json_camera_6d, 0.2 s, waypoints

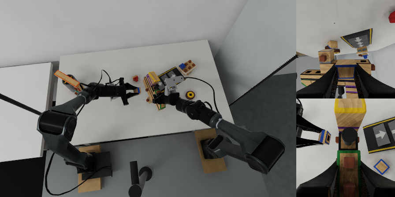R 52 -12 827, -51 -14 85, 85 -23 47, 31. L -67 -39 868, 81 -2 58, -21 -94 26, 31. Camera 908, -2 -37 -93
{"right": {"position": [0.052, -0.012, 0.827], "rotation": [-0.134, -0.963, -0.236, 0.852, -0.233, 0.470], "gripper": 0.031}, "left": {"position": [-0.067, -0.039, 0.868], "rotation": [-0.542, 0.331, 0.772, -0.211, -0.943, 0.256], "gripper": 0.031}}

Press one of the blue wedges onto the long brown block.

{"right": {"position": [0.052, -0.014, 0.826], "rotation": [-0.114, -0.966, -0.230, 0.854, -0.214, 0.474], "gripper": 0.000}, "left": {"position": [-0.053, -0.042, 0.855], "rotation": [-0.465, 0.352, 0.812, -0.203, -0.935, 0.290], "gripper": 0.000}}
